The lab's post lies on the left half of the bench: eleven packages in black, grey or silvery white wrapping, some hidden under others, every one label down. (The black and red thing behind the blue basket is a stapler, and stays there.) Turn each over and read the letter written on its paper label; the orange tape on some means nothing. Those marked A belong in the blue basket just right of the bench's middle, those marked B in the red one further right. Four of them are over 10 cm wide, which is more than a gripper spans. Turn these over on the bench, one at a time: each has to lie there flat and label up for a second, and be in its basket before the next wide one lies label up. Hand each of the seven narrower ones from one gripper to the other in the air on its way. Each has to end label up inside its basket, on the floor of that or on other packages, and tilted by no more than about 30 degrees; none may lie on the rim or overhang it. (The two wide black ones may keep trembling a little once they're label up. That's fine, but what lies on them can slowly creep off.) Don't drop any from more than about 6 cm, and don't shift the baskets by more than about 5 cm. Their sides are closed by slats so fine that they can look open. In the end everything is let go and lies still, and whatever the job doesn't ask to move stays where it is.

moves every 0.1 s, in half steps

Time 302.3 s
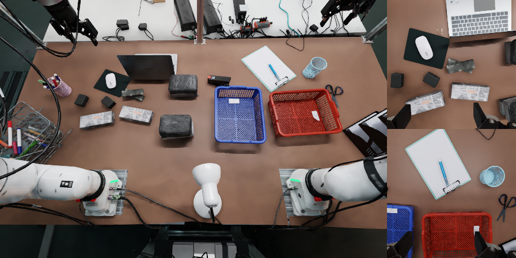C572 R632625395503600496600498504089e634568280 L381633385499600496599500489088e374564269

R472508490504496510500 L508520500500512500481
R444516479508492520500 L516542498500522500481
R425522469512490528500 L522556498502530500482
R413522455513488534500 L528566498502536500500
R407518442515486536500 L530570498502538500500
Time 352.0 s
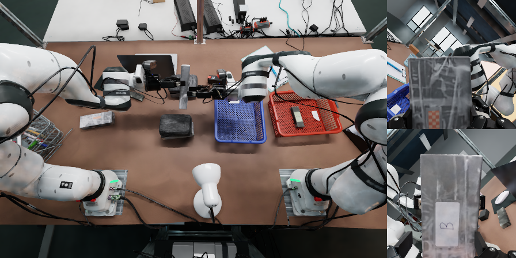C572 R482665349400501504503571570089e605578286 L486659357600500500500429429072e382570284

R480512508500494502500 L510498492
R480512508500494502500 L510498492
R480512510 L510498492
R484508510 L510498492
R488510506 L502504500
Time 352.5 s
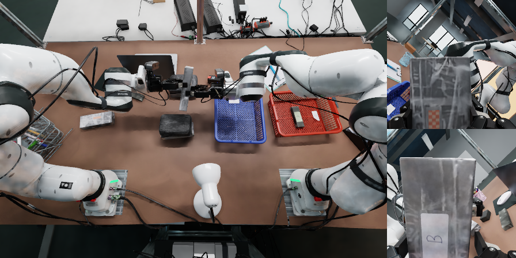C572 R480665350400499502501571571089e604579288 L488658354600499498498429430072e383570284

R496510502 L490506514
R500512502 L488504516
R504510500 L490504514
R504510500 L492502512
R506506500 L492502512
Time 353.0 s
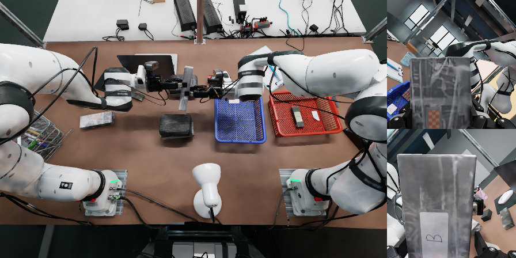C572 R479666350400499501500571570089e603581289 L488659355600500498499429430072e383570284

R506504500 L494502510
R504500502 L496500506
R504496502 L498500504
R504496502
R504494500
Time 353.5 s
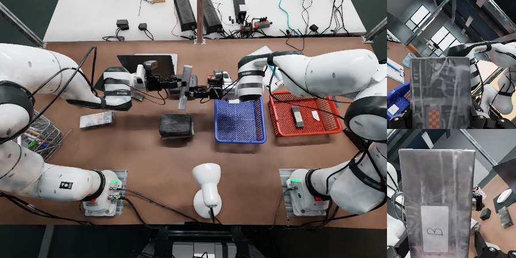C572 R479667350400500501501571570089e603581289 L487659356600500499499429429072e383570284

R502494500
R502494500
R502494498
R502494498
R502494498
R502494498500500500460
R502494498500500500460
R502496498500500500460
R502498500500502500460 L504498494
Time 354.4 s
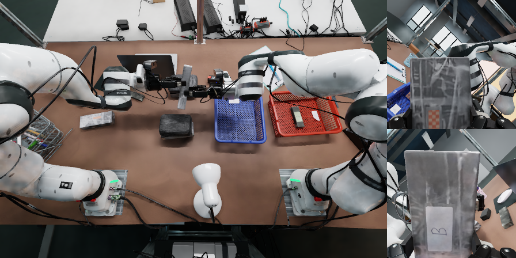C572 R479666350400500501501571570078e603581289 L487659357600501500500429429072e383570284

R502500500500500500460 L504498492
R502500500500500500460 L504498492
L504498492
L504498492
L504498492
L504498494
L504500494
L502500494
L502500494500502498516
L502500494500502498516
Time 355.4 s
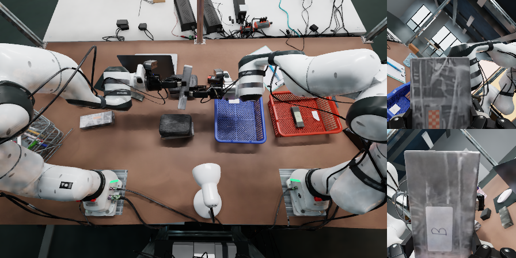C572 R480666350400500501501571570078e603580289 L487659357600500500500429429075e383570284

L502500496500502498516
L500502498500502500511
L492508508
L492508508
L492508508
